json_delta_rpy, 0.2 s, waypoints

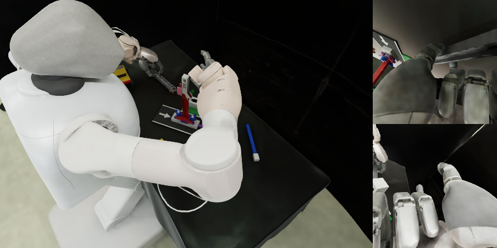R 475 -30 364, 20 97 11, -9 -9 99, 54, tips -53 -65 201, -49 -130 201, -22 -78 97, -3 -80 91, 16 -85 80. L 476 338 38, 1 -30 -95, 100 5 0, 20, tips -41 82 194, -41 112 195, -25 78 97, -3 80 93, 15 86 83. Camera -18 -594 950, 36 49 -79, 80 -61 -1

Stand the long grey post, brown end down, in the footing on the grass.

{"right": {"position": {"x": 50.0, "y": -0.3, "z": -20.0}, "rotation": {"roll": -1.3, "pitch": -9.6, "yaw": -0.9}, "grip": 0.60, "thumb": {"thumb_x": 0.3, "thumb_y": -0.6, "thumb_z": 0.0}, "index": {"index_x": 0.3, "index_y": 0.8, "index_z": -0.1}}, "left": {"position": {"x": -0.3, "y": -0.4, "z": 0.5}, "rotation": {"roll": -0.1, "pitch": 0.0, "yaw": 0.0}, "grip": 0.03, "middle": {"middle_x": 0.0, "middle_y": 0.0, "middle_z": -0.1}}}
